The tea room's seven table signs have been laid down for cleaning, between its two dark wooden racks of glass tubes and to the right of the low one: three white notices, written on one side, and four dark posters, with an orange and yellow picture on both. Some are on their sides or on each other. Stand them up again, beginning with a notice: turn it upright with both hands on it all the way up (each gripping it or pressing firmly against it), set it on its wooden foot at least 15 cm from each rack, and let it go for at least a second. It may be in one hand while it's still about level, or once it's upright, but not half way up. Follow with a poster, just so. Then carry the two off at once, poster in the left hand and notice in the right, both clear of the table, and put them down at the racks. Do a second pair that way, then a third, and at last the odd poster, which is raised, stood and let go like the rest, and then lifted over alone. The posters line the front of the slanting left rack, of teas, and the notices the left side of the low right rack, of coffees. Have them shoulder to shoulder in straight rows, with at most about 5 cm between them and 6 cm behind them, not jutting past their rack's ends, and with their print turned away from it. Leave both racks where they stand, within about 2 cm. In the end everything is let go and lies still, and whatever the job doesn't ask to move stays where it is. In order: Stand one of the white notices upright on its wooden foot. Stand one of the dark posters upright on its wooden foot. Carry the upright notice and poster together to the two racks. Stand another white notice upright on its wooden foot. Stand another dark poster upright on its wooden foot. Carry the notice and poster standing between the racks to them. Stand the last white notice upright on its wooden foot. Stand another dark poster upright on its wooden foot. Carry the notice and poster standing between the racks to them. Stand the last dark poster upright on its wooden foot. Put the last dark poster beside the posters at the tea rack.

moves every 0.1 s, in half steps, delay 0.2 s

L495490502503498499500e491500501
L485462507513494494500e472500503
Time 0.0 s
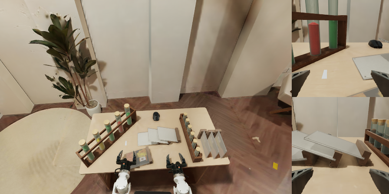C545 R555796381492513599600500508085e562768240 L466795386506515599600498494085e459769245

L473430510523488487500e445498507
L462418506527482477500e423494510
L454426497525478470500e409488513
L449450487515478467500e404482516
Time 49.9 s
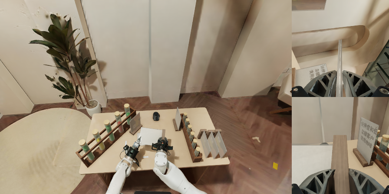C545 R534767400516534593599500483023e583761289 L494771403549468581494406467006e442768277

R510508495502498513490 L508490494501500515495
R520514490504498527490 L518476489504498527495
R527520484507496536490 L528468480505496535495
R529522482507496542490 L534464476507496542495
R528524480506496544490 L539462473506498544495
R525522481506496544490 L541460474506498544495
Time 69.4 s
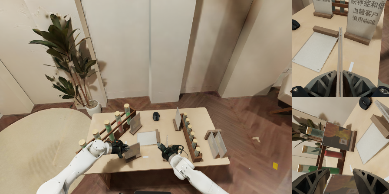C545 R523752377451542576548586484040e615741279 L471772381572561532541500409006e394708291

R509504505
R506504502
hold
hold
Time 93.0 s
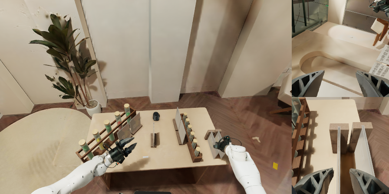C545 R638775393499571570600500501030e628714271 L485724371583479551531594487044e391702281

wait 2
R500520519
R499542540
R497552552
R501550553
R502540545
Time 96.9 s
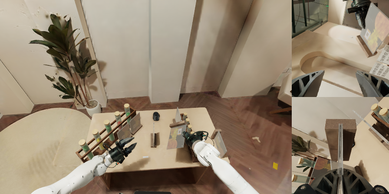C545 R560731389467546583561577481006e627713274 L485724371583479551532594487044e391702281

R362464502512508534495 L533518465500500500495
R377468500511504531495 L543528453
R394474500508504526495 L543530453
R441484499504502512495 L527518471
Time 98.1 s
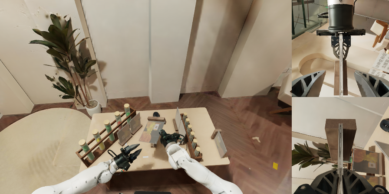C545 R524722391464526590532594486006e609736296 L494728362584479551532594487039e391703282

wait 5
L521498524
L541494548
L553488556
L550488557
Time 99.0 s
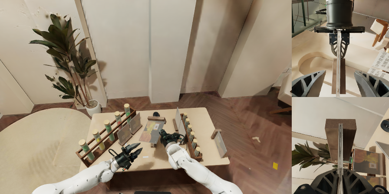C545 R524722391464525590532594487006e609736296 L496728366583479552532594486039e392703286

L532490536502500501461
L514492515502500501461
L502496505500500500476
L504498501500500500495
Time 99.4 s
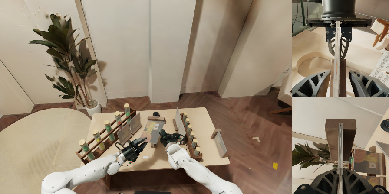C545 R524722391464526590532594486006e609736296 L504727374583479551532594486016e397703297

L504500499500500500495
L503500499502500501495
hold
hold
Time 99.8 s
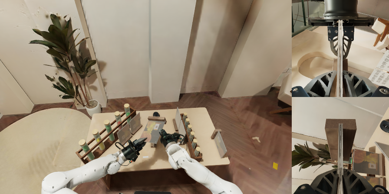C545 R524722391464525590532594486006e609737296 L504726375583479552532594487006e397702297

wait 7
R489514496487500506495 L491506495487502506495
R477530492475502511495 L480512491475504511495
R466538488468502514495 L468512489468504514495
R462546487463502517495 L464514488463502517495
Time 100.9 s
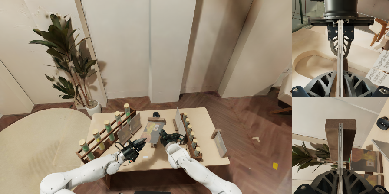C545 R523725391464530588530593480006e608737297 L503727374584484552530593480006e396702295

R458548488462502519495 L463516490460502518495
R458548488459502520495 L463516492460504518495
R456546485459502520495 L464514494461504521495
R458544486461502521495 L465514497461504521495
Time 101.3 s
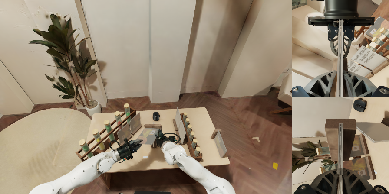C545 R516736388462550578518587453006e601740302 L496732372585509551519586453006e391699283

R458546486461502521495 L466516499461504521495
R456548485459504520495 L468520500461504521495
R459550484459504520495 L470524502461504521495
R459550484459504522495 L472524503461504521495
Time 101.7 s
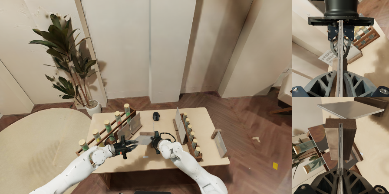C545 R508747384455565561506571429006e593744306 L488735372583536542506570429006e391697280

R458550481459504522495 L473528504461504521495
R458550481459504522495 L475530506459504520495
R458552481459504522495 L475532506459504520495
R458550481459504522495e467518497 L474534508459504522495e529488563
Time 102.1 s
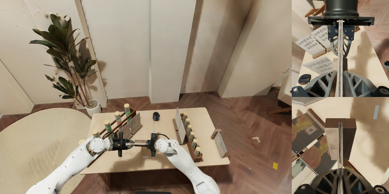C545 R500758380446573542495547412006e586748307 L482741373577558527496547412006e393694287

R458550479459504522495e466520495 L477538507459504522495e534492567
R460550480461504523495 L478542507459504520495
R464546481464504519495 L481540506464504517495
R467540485469502517495 L484538505470504515495
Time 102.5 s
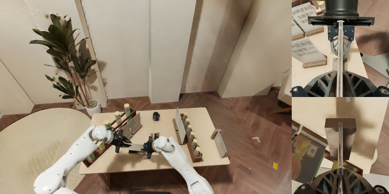C545 R491769376436574522488518402006e578752306 L476747374567574506489518402006e399690299

R482520492482502511535 L493524502482502509495
R497504497492500504535 L501512498493500502495
R520510496497500501526
R536522493497500501507e509518473 L499496504
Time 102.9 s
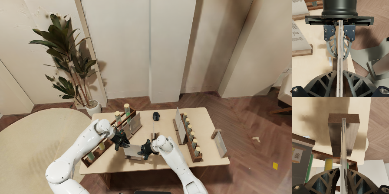C545 R486774374429569511486501401024e573755304 L474753375561579491486499401006e405689308

R564536492500500500500e524522462 L499496504
R577538492506498500500 L499496504
R565522507520496486500 L499496504
R540500520531492472500
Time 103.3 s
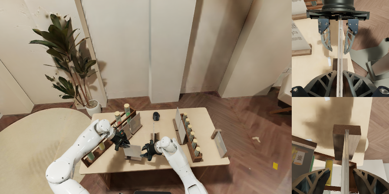C545 R494777373428568512488504401040e576757301 L474753375561579491486499401006e405689308

R522482522538486469500 L497502503502486501495
R524484523538486469500 L494506504502474501495
R524488523536488468500 L492510497500464500495
R522488522536488468500e540462520 L491514497500458500495
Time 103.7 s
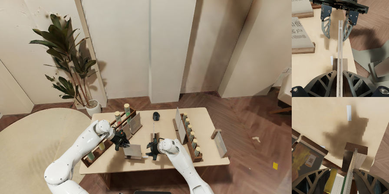C545 R502775378439575525497529404040e583754301 L473753376561579496493500400006e403689306

R522488522536488468500e542460519 L489516494500456500495
R526490522537488466500 L492516493498456499495
R523488520536488468500 L494528494498458499495
R522488522536488468500 L493542496500460500495
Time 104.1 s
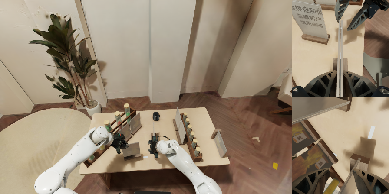C545 R506771384453577543514554417040e589748305 L470756377559579516526500403006e397692297

R524488523536488468500 L496558492500474500495
R524490523536488468500 L501564490498488499495
R526488524536488468500 L503552492
R526488524536490468500 L502538494
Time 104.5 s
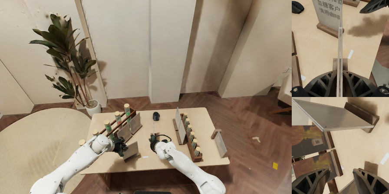C545 R509766389465571561534570438040e593743306 L469765377554579531549501413006e394695291

R524490523532492473500 L503522499
R521496518525492475500 L501518498
R518504510513496486500 L501510498
R510508501 L501506498
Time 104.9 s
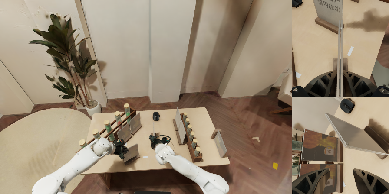C545 R513761395472559576553575461040e597740306 L469771376554579530550499413006e395697292

R511510499
R511512499
R510514501
R510512501
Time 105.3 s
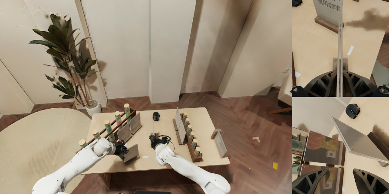C545 R513760395473556578556575466040e598739306 L469772376554579530550499413006e395697292

R508510501
R506506500
R504504501
R502502501
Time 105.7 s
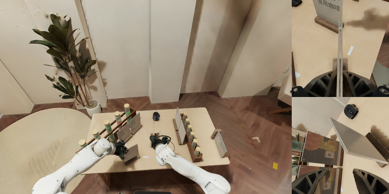C545 R514761395473557578557575465040e598739306 L469772376554579530550500413006e395697292

hold
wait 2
L500500500500500500539
L498500499500500500539
R501498503503496486500 L498500499500500500529
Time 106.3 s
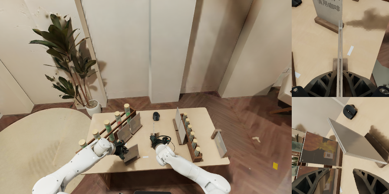C545 R514762395474557578557574465040e598739306 L469772376554579530549500413011e395697292

R502496505508494471500 L500500500500498500509
R501488511513490462500
R500488513515488456500
R503488516516488453500
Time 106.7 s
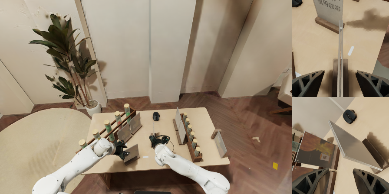C545 R515762396480558579568567469040e597737309 L469772376553579531550500413044e395697292

R501492515516486453500
R502494520515486455500
R501494522515488455500
R502494526516488453500
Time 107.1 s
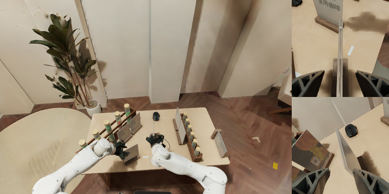C545 R517760399491553584589543482040e594732314 L469772376553579531550500413044e395697292

R501496528514488452500
R503498528512490458500
R499498527512490464500
R499500515506494481500
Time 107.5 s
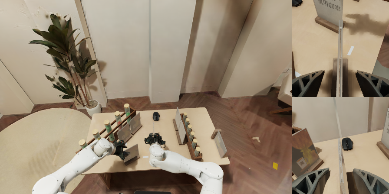C545 R517759404501545589599512493040e591728319 L469772376553579531550500413044e395697292

R499500504
hold
hold
hold
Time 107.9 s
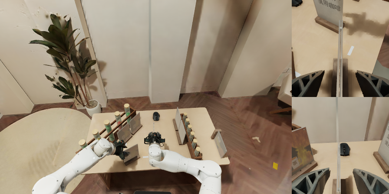C545 R517759407503541591600500497040e589726320 L469772376553579531550500413044e395697292

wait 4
R499528521
R501558540
R505570542 L502502501
R504562537 L504504501
R502536524500500500460 L504506501500502500460
R502518511500500500460 L506504502500502500460
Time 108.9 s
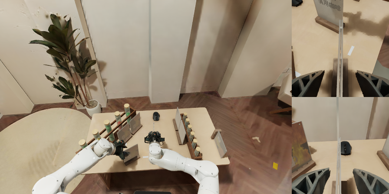C545 R517768414502541591600501498040e586728321 L469772376553579531550500414044e395697292

R499504504500500500475 L503504503500502500471
R498504499500500500495 L502502501500500500491
R499504497500500500495 L500502500500500500495
R499504497500500500495 L500502500500500500495
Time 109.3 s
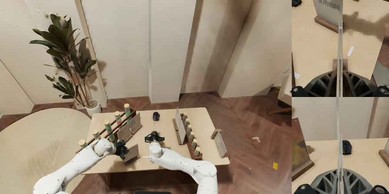C545 R518771417502541591600501498006e584729321 L470773376554579530550500413006e395697293

L500502500500500500495
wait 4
R499482497 L500488500
R501460498 L500474500
R525432489 L496454501
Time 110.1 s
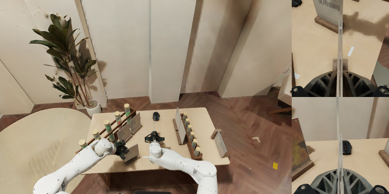C545 R518771416502541591600501498006e585729321 L470773377554579531550500413006e395697293

R551412481504498501495 L492436506503498499495
R581436462 L464438513504490499495
R598464447504494501495 L442446516504484499495
R608486437502494501495 L422468518504480499495
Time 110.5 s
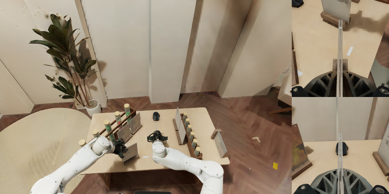C545 R525763412501542591600500499006e594725317 L467766376552580530551499414006e394696290

R608490437503494499495e601480403 L417480520504478499495
R604492436504494499495e589476393 L411494525502476501495
R608492437504494501495 L412500529502478501495
R606494437502494501495 L415504532503478499495
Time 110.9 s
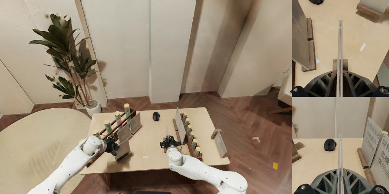C545 R546762399497542591600500503006e614720300 L452762379547579538563500422006e391697282

R608496437503496499495 L417506533503478499495
R605504441503496499495 L438518534500482500495
R605508447502496501495 L456526536502486501495
R572524487 L482528528502494501495
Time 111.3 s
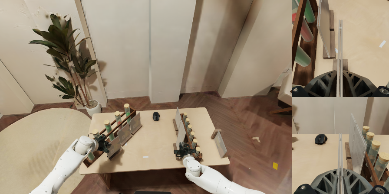C545 R568763386493542591600500508006e627711278 L435764385541579545574500433006e391698280

R540536524 L495526520
R512528534 L505516516
R507516528 L504510512
R501504517 L503506510e502512505
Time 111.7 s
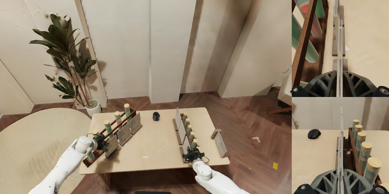C545 R580770383492542590600501509006e630707270 L431771389538579547577501436006e391698284

R499504508 L502506505e501512503
R501504503 L501500504
L499500502
hold
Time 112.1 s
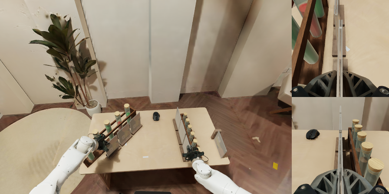C545 R580771386492541591600501509006e629709272 L432773391539579547577501436006e392699285

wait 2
R502502501499498497539 L500498500500500500539
R501502498499500497539 L498498499500500500539
R503460492502500501529 L495458496500500500529
R499426483502500501509 L492422491500500500509
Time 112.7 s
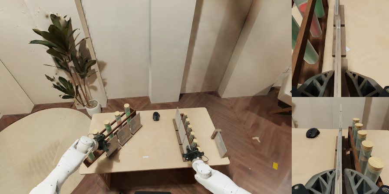C545 R581772386492542591600500509025e629708271 L432773391539579548577501436025e392699285

R523398489 L509386499514502496500
R541392493500500500500 L523378500523508495500
R583418511498502499500 L547408505537514496500
R609448527497502497500 L563440513548516495500
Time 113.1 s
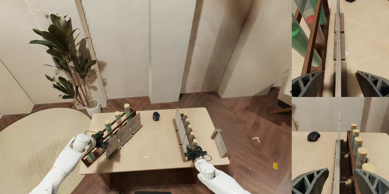C545 R583760382491543590600501509043e630703265 L432758389540577550576503435044e391699280

R631468532495506496500 L572466506546518495500
R633466532494506498500 L569474502546518497500
R631468532494506498487 L566476504546518497500
R633470531494506498487 L566476504546520495500
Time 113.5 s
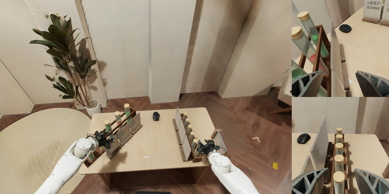C545 R603752386492548588600501509043e630698258 L444745392548556568569524431044e389700274

R629484529494506498492 L564476503546518495500
R631496530492506497500 L564480503544518496500
R621526524490506499500 L566480504544520496500
R616544520490508499500 L563478507546518495500
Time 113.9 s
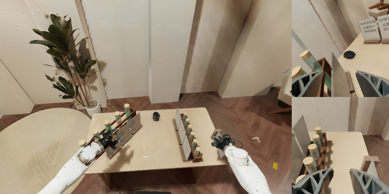C545 R629750392494553584600501506031e630699260 L457738394559528576561546436044e389701274

R588580509487506500500 L561480506546518495500
R568602500485506499500 L562482504544518496500
R542602493488504498500 L561480508544518496500e522530560
R528588493492504499500 L563478509546518497500e529538565
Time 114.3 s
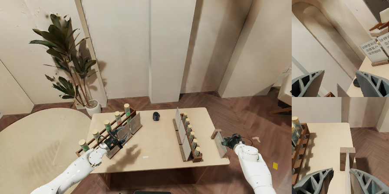C545 R649762395497560580600501503031e630703269 L470732396569499572555565448044e392702284

R514550496494502500500 L562474511546516495500
R504516499 L566472512546516495500
R502496501 L559474512540516495500
R501494503 L551478511535514497500
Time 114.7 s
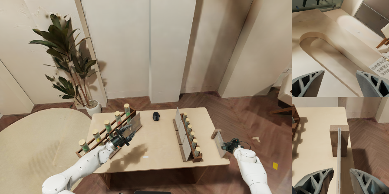C545 R653777394499564577600500501031e629708275 L483727397577474558551579467044e398708297

R501494503 L527486509520506498500
R501494503 L507494504
R499494502
R499496502
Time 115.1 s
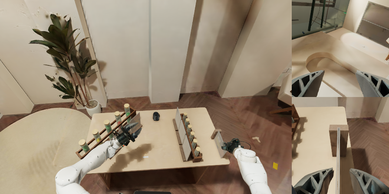C545 R653777394499564577600500501031e629708275 L492723398581462546551583479044e405713307

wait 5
R499516521
R498534544
R495548558
R502550558
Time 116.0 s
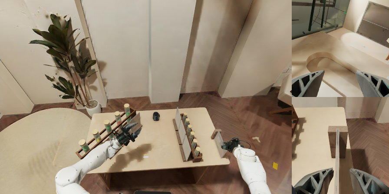C545 R653778397499564577600500501031e627709278 L491723398581462546551583479044e405713307

R503542546
R503532535
R506520519501502498470
R503512510501500498470
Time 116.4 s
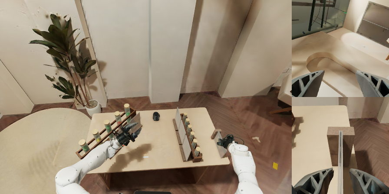C545 R652786408499564577600500501031e622716291 L491723398581462546551583479044e405713307

R504506501500500500484
R501506498498500499495
R499506497498500499495
R499506497498500499495
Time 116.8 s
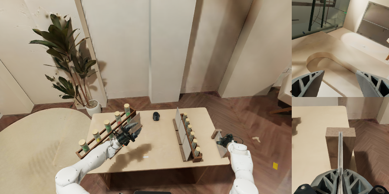C545 R653788410499563577600500501006e619718295 L491723398581462546551583479044e405713307

R501506496
R501506496
R501506498
R501506498
R499506497
R499506497
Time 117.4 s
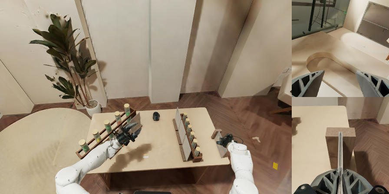C545 R653788410499563577600500501006e619718295 L491723398581462546551583479044e405713307

R499506496
R499506496
R499506497
R499482502
R500460506
R501418515
R501382528506500500495
R499356535508500503495
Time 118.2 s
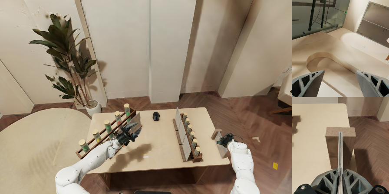C545 R653785409499566575600500501006e620716294 L491723398581462546551583479044e405713307

R494350536507502504495
R481344538508506513495
R469350536507508522495
R430376531511512531495
